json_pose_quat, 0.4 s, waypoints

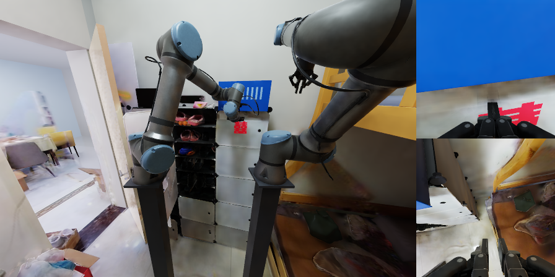R 224 -518 427, 31 -13 -94, -37 -93 0, 16. L 435 -221 221, 87 -35 -34, -38 -93 -1, 0. Camera -562 6 387, 95 0 -30, 0 -100 0
{"right": {"position": [0.224, -0.518, 0.427], "rotation": [0.033, 0.967, -0.188, 0.169], "gripper": 0.016}, "left": {"position": [0.435, -0.221, 0.221], "rotation": [0.107, 0.804, -0.159, 0.564], "gripper": 0.000}}

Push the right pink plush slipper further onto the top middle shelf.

{"right": {"rotation": [0.034, 0.967, -0.189, 0.169]}, "left": {"position": [0.439, -0.222, 0.222], "rotation": [0.107, 0.803, -0.159, 0.564]}}
